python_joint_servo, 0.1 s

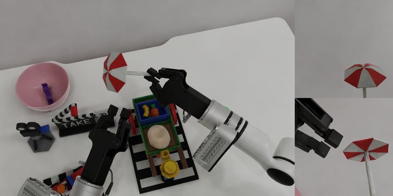R joints 21 105 -148 -60 43 -48 -53, 441 -25 255, 75 66 12, 34 -52 78, 8. L joints -2 -111 147 58 -31 66 -29, 364 62 264, 78 -56 27, -61 -59 53, 31. Camera 111 68 804, 45 -11 -89, -25 -97 0
right.servo_j([0.361, 1.836, -2.577, -1.047, 0.758, -0.844, -0.926])
right.gripper.move(0.008)
left.servo_j([-0.036, -1.940, 2.559, 1.007, -0.535, 1.146, -0.500])
left.gripper.move(0.031)

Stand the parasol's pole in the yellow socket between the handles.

right.servo_j([0.334, 1.866, -2.583, -1.059, 0.770, -0.860, -0.915])
right.gripper.move(0.000)
